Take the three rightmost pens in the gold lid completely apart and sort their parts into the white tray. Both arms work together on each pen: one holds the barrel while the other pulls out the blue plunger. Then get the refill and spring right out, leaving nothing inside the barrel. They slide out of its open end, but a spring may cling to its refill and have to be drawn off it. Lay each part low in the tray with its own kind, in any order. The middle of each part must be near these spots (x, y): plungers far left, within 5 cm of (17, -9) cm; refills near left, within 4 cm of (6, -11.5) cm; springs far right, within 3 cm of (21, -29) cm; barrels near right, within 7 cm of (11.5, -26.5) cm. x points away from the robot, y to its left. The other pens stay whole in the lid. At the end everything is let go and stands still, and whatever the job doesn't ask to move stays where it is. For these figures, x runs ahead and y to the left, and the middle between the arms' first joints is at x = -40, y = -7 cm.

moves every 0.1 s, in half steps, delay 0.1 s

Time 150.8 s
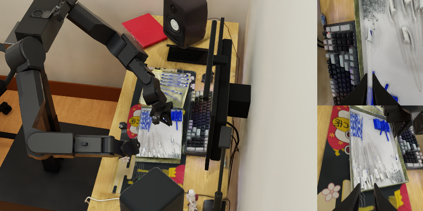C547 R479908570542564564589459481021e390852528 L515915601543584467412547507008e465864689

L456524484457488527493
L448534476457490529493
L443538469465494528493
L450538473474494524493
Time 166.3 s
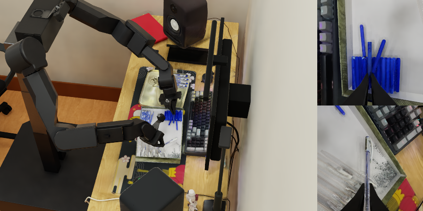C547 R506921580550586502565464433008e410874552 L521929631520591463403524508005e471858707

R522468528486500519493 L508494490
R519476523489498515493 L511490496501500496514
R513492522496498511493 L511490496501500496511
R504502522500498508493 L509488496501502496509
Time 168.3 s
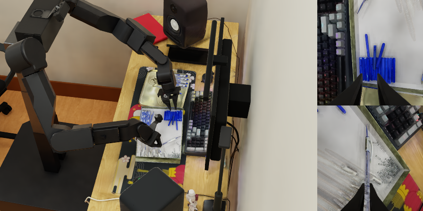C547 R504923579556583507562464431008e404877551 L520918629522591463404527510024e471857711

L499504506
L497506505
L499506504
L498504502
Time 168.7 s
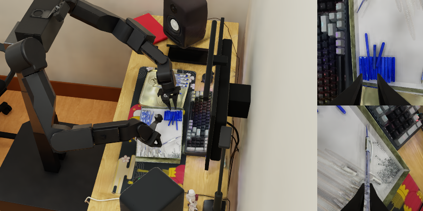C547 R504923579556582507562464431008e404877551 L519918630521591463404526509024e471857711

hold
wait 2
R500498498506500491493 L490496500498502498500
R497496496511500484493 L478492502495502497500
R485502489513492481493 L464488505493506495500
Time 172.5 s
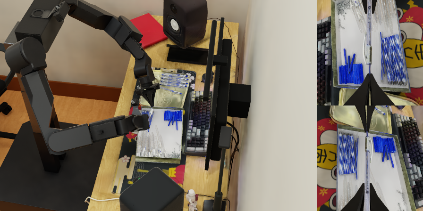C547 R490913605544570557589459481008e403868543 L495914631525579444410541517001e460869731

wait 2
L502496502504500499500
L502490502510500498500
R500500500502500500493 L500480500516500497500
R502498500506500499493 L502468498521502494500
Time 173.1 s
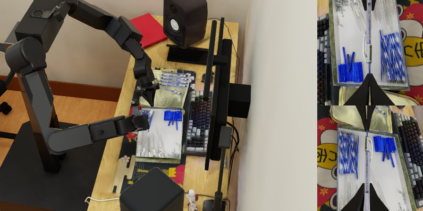C547 R489914605544569557589459481008e403868543 L495914632526583450410540519001e461868729

R502498500516500497493 L500458492525502493500
R502500498522500496493 L497452486529504492500
R500504492525502495493 L496452480529504490500
R500506492527502494493 L496452480529504492500
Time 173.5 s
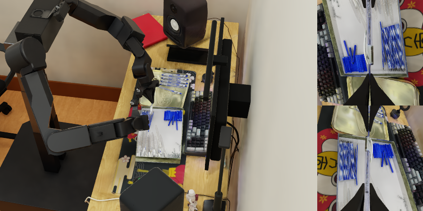C547 R490912606546557568588459475008e402869543 L496908632531590470412539527001e466863722

R498508492529502494493 L495454487529504494500
R502510489529502494493 L500452490527504492500
R502512487528504496493 L503450504521504494500
R502514487526504499493 L506450519517504494500e535424501
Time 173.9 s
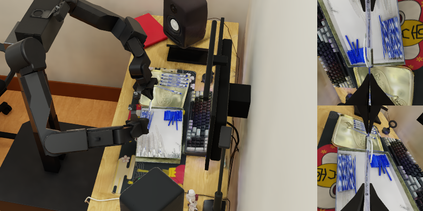C547 R489910607547537580586462467008e399871543 L495900631533594489414535536001e471856716

R504514489522504498493 L511452536509502496500e533416530
R506514491518504498493 L519448555507504493500
R504512499512502500493 L515456566
R502514508 L513460563e509440564
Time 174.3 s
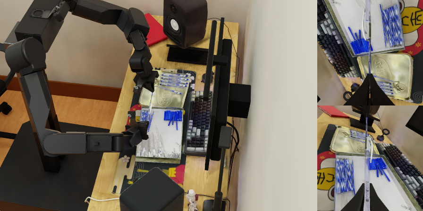C547 R489912604549526583585465461008e398872543 L496892638534594493414534539001e475845719

R503506505 L513460556e510430559
R503506504 L515456556501502494500
R503504505 L506470538
R503504505 L501480524e503450526
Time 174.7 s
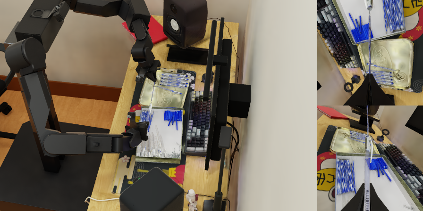C547 R489912604550526583585465460008e398873544 L499887648535593493414535538001e476836727

R502502508 L502480512e507452513
R500500508 L509478514
R499500504 L502490508
L501492506
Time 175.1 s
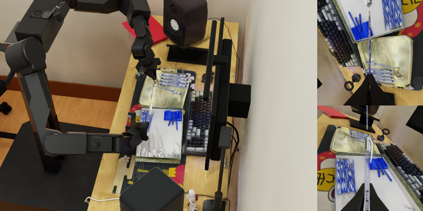C547 R490912605549526583585466460008e398873544 L499886648535593492415535539001e477832729

L501492506
L501492506
L501494506
L501494504
L500494502
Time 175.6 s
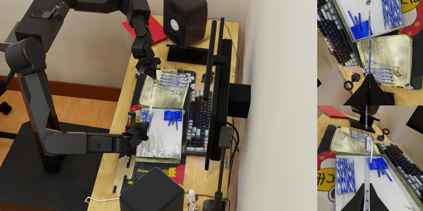C547 R490912605549526583585466460008e398873544 L499886649535593492415535539001e477831730

L502496500
hold
hold
hold
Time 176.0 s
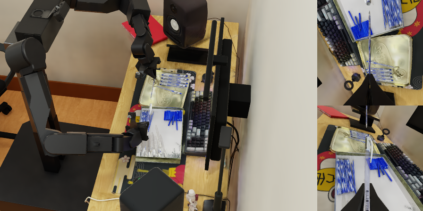C547 R490912605549526583585466460008e398873544 L499885649535593492415535539001e477831730

R502500489496504501493 L499510494496500503500
R502502477493508504493 L498522488493500504500
R501498447484518509493 L491554475481498508500e496522499
R500498420476526513493 L483584465472496514500e490548500
R498498380466534515493 L474618464471498518500
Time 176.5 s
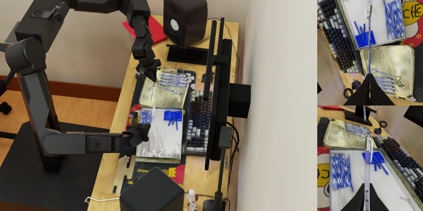C547 R492914598556538574582466455008e396872542 L498890642533592477414539534001e476836730

R499498364461540520493 L471636457464496522500
R501496365458542523493 L471632459466494523500
R504494369456544523493 L475620458468494523500
R516496399462542526493 L484598471481496518500
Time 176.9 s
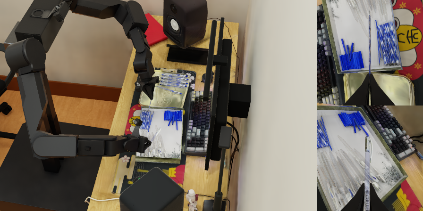C547 R493916571564567537572463441008e391868538 L494913635521586454409534523001e472849730

R527496423467540527493 L485588485495498517500
R538494456471530526493 L493562495500498512500
R538500486475520529493 L494550499504498507500e489532484
R525508503481510528493 L485540497503500505500e487528488
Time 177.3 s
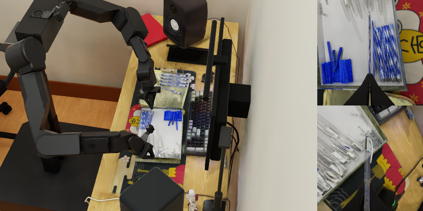C547 R497916558553585503565462434008e397867539 L495924635516587453406529521001e469855728

R514512507485502526493 L482530489
R503512504487500519493 L487516486
R505506503492500512493 L487514488
R501504504497500507493 L487514488500502502514
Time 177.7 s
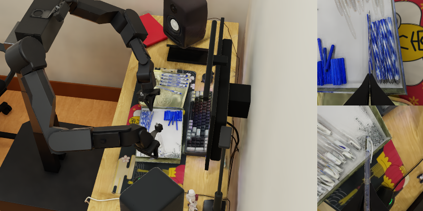C547 R499917559541591494569465437008e405866542 L494926635515587453406527520001e469857727

R500502502499500504493 L485512489500502502512
L485512489498502502509
L486512491
R498496498 L486514493
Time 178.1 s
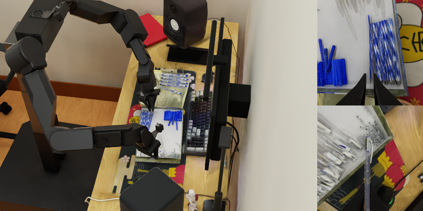C547 R499918559540591493569465437008e406866542 L494926634515587452406527520012e469858727

R493494495 L487512495
R490492490 L491508496
R487492486 L498504500
R487492484 L498504500
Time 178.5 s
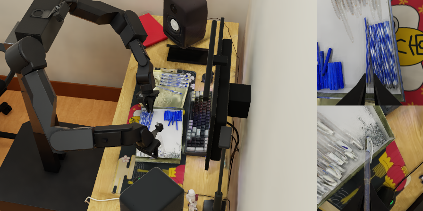C547 R499917561540592495570466437008e406866542 L493927633514586452406526520012e468858726

R486494480
R486498482
R489500488
R489500488
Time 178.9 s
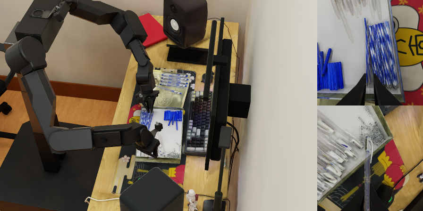C547 R499916560540591494570465437008e405865541 L492927633514586452406526520012e468859726

R489500488
R491500487
R495500495
hold
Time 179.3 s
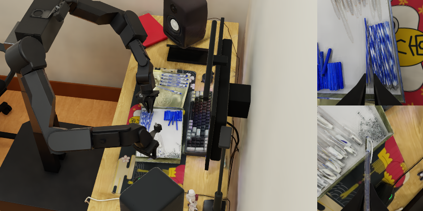C547 R497916558539592493570466437008e405865541 L492927633514586452406526520012e468859726

hold
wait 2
R501500504504494497493 L501486504
R502502510507488493493 L500474508
R502504518513474485493 L502450518498496500500
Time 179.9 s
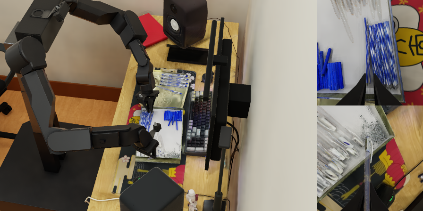C547 R498916560542591499572466439008e404864540 L492927633514587453406526520012e468858728

R499506527516460478493 L503432524496492499500
R499512535517450482493 L521436545489472498509
R497520547518442486493 L526452556484456501509
R508524558516440497493 L520478569480442504505
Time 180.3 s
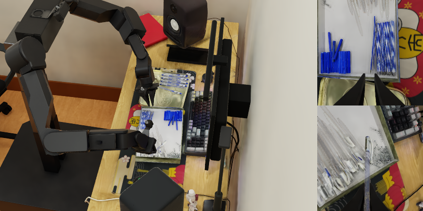C547 R497918570550581531585462463008e404861538 L496918640523585452403526500019e464860736

R516520558511440502493 L515494573479436506500
R522520559507446505493 L514494571477436509500
R516524570507450507493 L520488567477436507500e434548548
R512526549503464505493 L526486568478434504500e434548538
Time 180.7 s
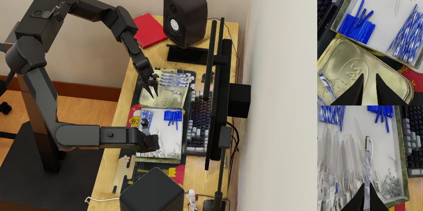C547 R498921582531577555593464497008e416854541 L500920655541580457415517451020e453868747

R509524527501478504493 L524490569478434504500
R508520511500488500493 L524490567480438504500
R509520504 L527490564480440502500
R507514507 L522498551484454501500
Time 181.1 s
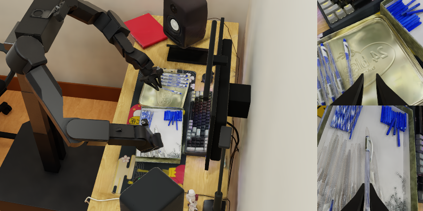C547 R499925584525576559593465506008e423852544 L506922672556578472448506415020e442877751

R506510509500498502493 L517506535486466501500
R506506511 L513510516490482500500
R507506507 L510518510494494501500
R508502509498498498514 L508514511
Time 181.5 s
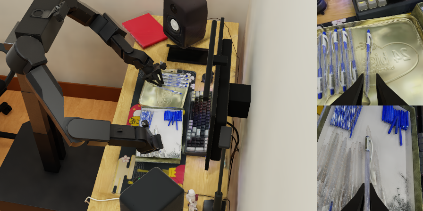C547 R499926585524576560594466505008e423852545 L507926677560577476461501408020e438880751

R508500509498498498511 L510506508
R508498511498498498509 L509496502
R506498509 L508494500
R505498505 L506490501e496504499
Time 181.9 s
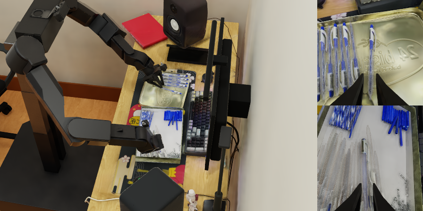C547 R499926586524576560594465506017e424852546 L508928678559577476462501408020e437881752

L506490499
L505490497
L507488493
L507486494
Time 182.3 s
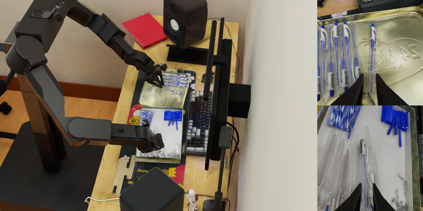C547 R500926586525576560594465506017e424852546 L507929679559577476462501408020e436881752

L507488494
L507488494
L503492495
L504492497
L504494497
L504494497
L504494497
L504494497
L502496498
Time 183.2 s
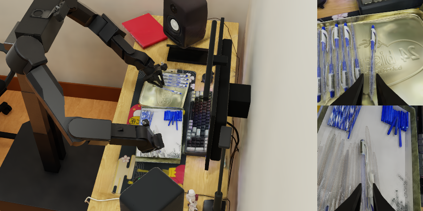C547 R500926586525576560594465506017e424852546 L508928678560577476462500407020e436881752

hold
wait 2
R497488496 L499506496500504500500
R496474493 L500512490500506500500
R492448491504502497500 L501518496
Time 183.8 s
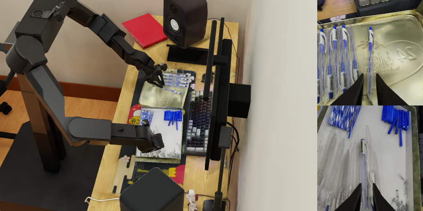C547 R499924587523577559594466507017e422852544 L508928677560576473459500409020e436881751

R487430484505504497500 L500524500
R468432494511514492500 L499524504
R453444520516522491500 L497524507
R435472542521518492500 L495520505
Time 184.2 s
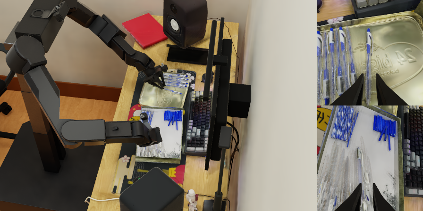C547 R497912587534572561592461495017e415853540 L509929676560575473459500409020e436882750

R437490543517516494500 L495518505
R457486529513512493500 L493516504
R472482514509508494500 L493514504
R482488500505508497500 L493514504
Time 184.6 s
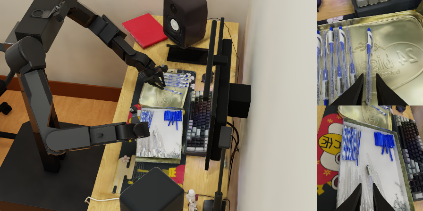C547 R488911596540566564590460485017e403861537 L509929676560575473460500409020e436882750

R485492495504506497500 L493514504
R484498493 L493514504
R488498490 L496508503
R492498489 L496506503
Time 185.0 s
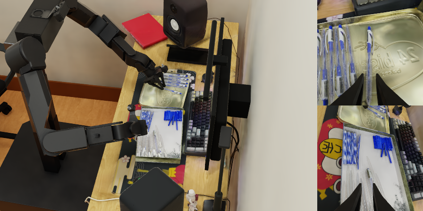C547 R487910597542564564589458483017e400862537 L509930677560576474460500408020e436882750

R491500487 L498504502
R491500487 L498504502
R491500487 L498504502
R496502489
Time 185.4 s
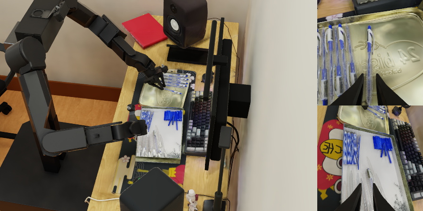C547 R486910596543564563589459482017e400862537 L509930677560576474460500408020e436882750

R497500496
hold
hold
hold
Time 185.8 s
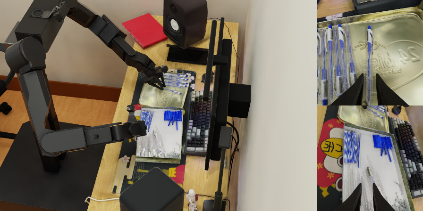C547 R486910595543564564589459482017e399862536 L509931677559576474460500409020e436882750

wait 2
R502500510 L498500500500500500481
R506502521 L500500500500500500481
R509502535 L500500500500500500493
R511500547 L500500500500500500493
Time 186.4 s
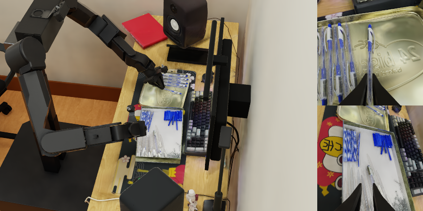C547 R487911595544566561589459481017e400863537 L509931677559576474460500409008e436882750

R512500559 L500484500500500500493
R512500557 L500468500
R511500553 L501442496502506498493
R511500553 L507420493501510494493
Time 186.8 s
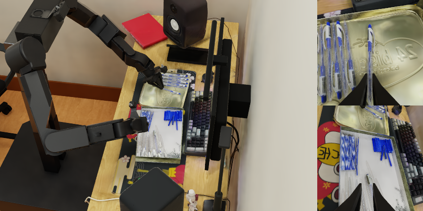C547 R489911602544565562589459481017e402865540 L506929676556579474459499409008e437880751

R511498555 L511414484505530485493
R513498554 L508420468508550480493
R513498556 L499444464514564479493
R514500558 L498458462516568476493
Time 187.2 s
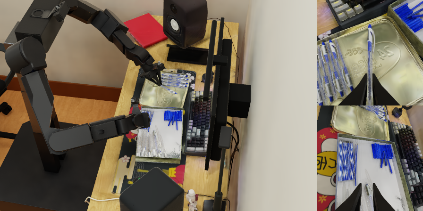C547 R491911609544565562589459480017e405868543 L504918669551576459431507428008e442874755

R512502561 L501468463515568474493e539450511
R512504561 L503474465513568475493
R512504559 L504482469509566476493
R512506557 L509482474509566474493
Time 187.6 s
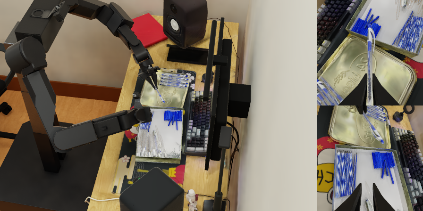C547 R492912618544564563589458481017e408871548 L498914658535572440406524474008e449865756

R510506547 L512486479507556476493
R508504537 L514486481506546478493
R508504527 L511488482505534483493
R506504521 L511488482502524487493
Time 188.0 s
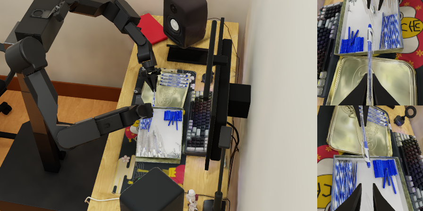C547 R493912623544564563589459481017e410873551 L498914655522571433408537509008e456858754

R504504518 L508486480500516492493
R505502515 L511486485501508494493
R505502515 L513484491501506494493
R503502516 L513486491501504494493
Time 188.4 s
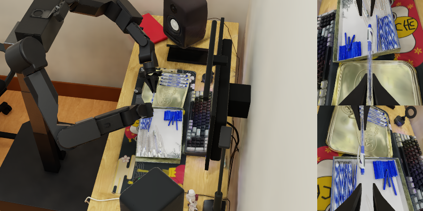C547 R493912624544564563589459480017e411873552 L497914653517571431409539517008e458857752

R503502516 L513486491499502494493e503502495
R504498511 L513486491
R505498503 L510484490
R504498499 L509490492
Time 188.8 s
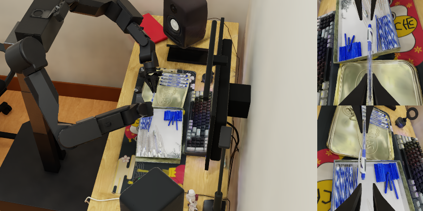C547 R494913626543564564589459481017e412874552 L497914652517571431410540518008e458857752

L507490493
L505492497
L504494499
L504496501
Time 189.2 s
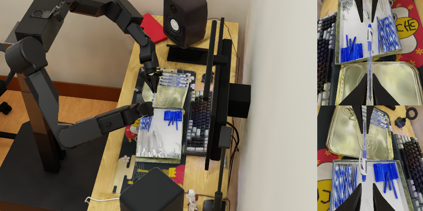C547 R494913626543564564589459481017e412874553 L498913652518570431410540518008e459857751

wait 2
R499502504
R498502509
R496500513
R495502513
R494502511
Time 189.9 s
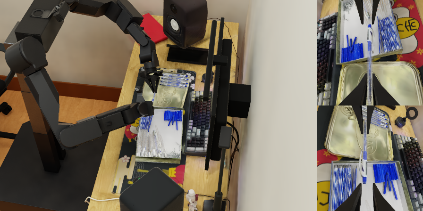C547 R494913627544564563589459481017e412874553 L498913652518570431410541518008e459857751

R496502509
R495500507
R495502505
R495502503
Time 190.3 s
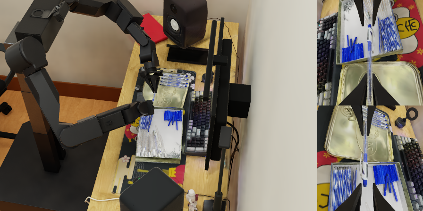C547 R494913628544564563589458481017e413874554 L498912652518570431410541518008e459857751

R495502503
R495502503
R495502503
R495500503
R495502503
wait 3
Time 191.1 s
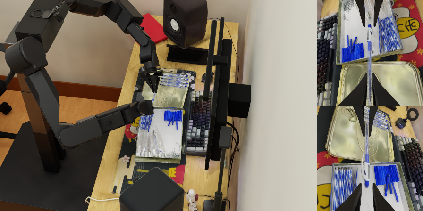C547 R494913628543564563589459481017e412874554 L498912652518570431410541518008e459857751

hold
R500500500500500500482
R500500500500500500482
R500500500500500500494
hold
